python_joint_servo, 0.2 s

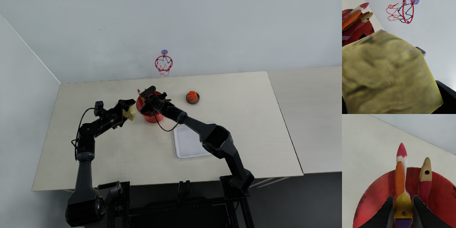R joints 41 124 -100 -21 20 25, 444 125 185, 62 47 -62, 61 -79 0, 20. L joints 7 62 -52 -63 49 -4, 316 191 322, 69 -57 -44, 23 -41 88, 85. Camera -118 12 1071, 47 -1 -88, -5 -100 -2
right.servo_j([0.721, 2.160, -1.752, -0.366, 0.343, 0.431])
right.gripper.move(0.020)
left.servo_j([0.121, 1.086, -0.905, -1.099, 0.856, -0.068])
left.gripper.move(0.085)

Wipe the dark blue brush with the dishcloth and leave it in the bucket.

right.servo_j([0.721, 2.160, -1.752, -0.368, 0.343, 0.432])
right.gripper.move(0.011)
left.gripper.move(0.070)
